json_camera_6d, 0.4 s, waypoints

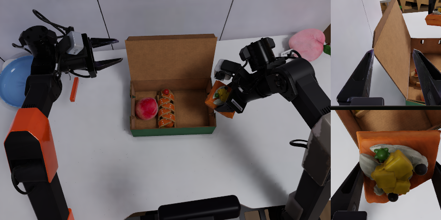R 162 -34 766, -47 18 86, 47 -77 42, 75. L -130 -158 720, 96 -22 17, 25 95 -19, 50. Camera 870, 0 -34 -94
{"right": {"position": [0.162, -0.034, 0.766], "rotation": [-0.745, -0.606, -0.278, 0.472, -0.774, 0.422], "gripper": 0.075}, "left": {"position": [-0.130, -0.158, 0.720], "rotation": [0.116, -0.228, -0.967, 0.249, 0.949, -0.194], "gripper": 0.050}}

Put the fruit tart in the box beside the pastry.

{"right": {"position": [0.092, -0.040, 0.790], "rotation": [-0.784, -0.289, -0.550, 0.060, -0.916, 0.397], "gripper": 0.064}, "left": {"position": [-0.153, -0.189, 0.723], "rotation": [0.050, -0.086, -0.995, 0.180, 0.981, -0.075], "gripper": 0.034}}
